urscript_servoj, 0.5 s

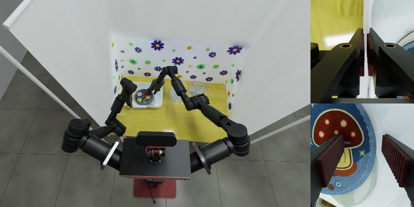R joints -25 100 109 -32 9 81 4, 568 52 28, 3 29 -96, 32 -91 -26, 49. L joints 36 112 -92 -87 2 132 -127, 421 224 60, 0 0 -100, 100 -2 0, 3. Camera -183 3 1285, 46 1 -89, 3 -100 0
servoj([-0.4295, 1.7529, 1.8947, -0.5552, 0.1517, 1.4103, 0.0630]) # right
rq_move(108) # right
servoj([0.6223, 1.9580, -1.6018, -1.5149, 0.0366, 2.3075, -2.2106]) # left
rq_move(246) # left

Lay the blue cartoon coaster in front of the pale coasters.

servoj([-0.4397, 1.7539, 1.8908, -0.5630, 0.1516, 1.4065, 0.0614]) # right
rq_move(102) # right
rq_move(255) # left
